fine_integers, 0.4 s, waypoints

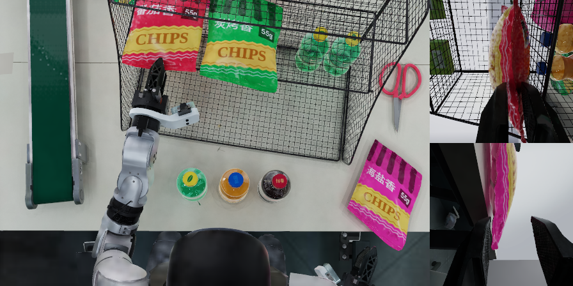R 73 -323 25, 91 -41 0, 0 -1 100, 33. L 397 112 235, 99 -16 -4, -4 1 -100, 10. Camera 79 7 995, 22 1 -97, 3 -100 0
7299,-32280,2534,13904,8864,9024,3284,39672,11206,23504,-11555,13595,-13032,1018

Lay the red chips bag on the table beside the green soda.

7296,-32295,2539,13895,8860,9023,3300,37402,11233,26021,-11060,12981,-13512,0
